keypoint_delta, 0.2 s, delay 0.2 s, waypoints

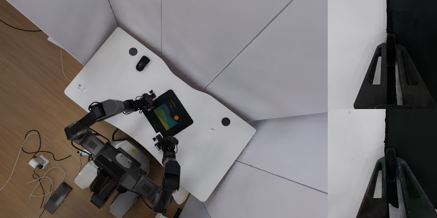R -24 1348 -48, -33 79 51, 84 1 54, 9. L -68 1345 196, 50 81 31, 53 -1 -85, 8. Camera 1369, 0 99 10, 100 0 0

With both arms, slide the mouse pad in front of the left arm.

R502498500509501506494501495 L498499498496499511504499497
